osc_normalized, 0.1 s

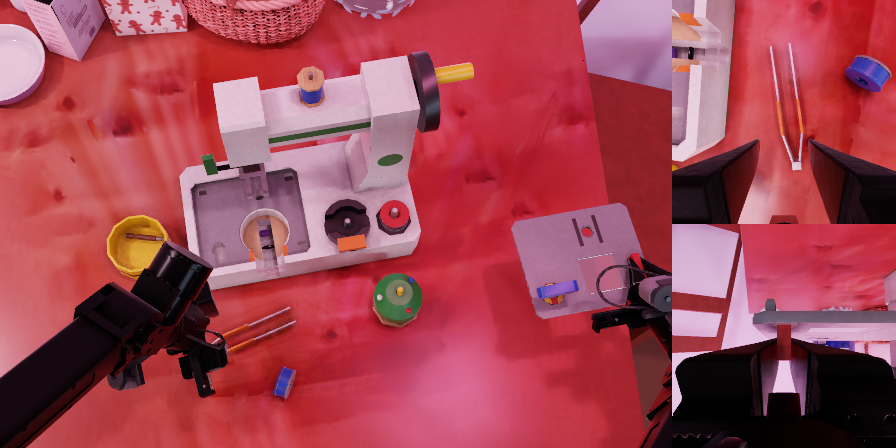R 287 -417 170, 85 14 -51, -16 99 0, 8. L 247 104 70, 16 -30 -94, -96 -25 -8, 42. Camera -13 -43 1106, 36 -1 -93, -3 -100 0

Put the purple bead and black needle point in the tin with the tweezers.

[0.000, 0.000, 0.000, 0.000, 0.000, 0.000, 1.00, 0.000, -0.005, -0.038, -0.012, 0.014, 0.036, 0.03]
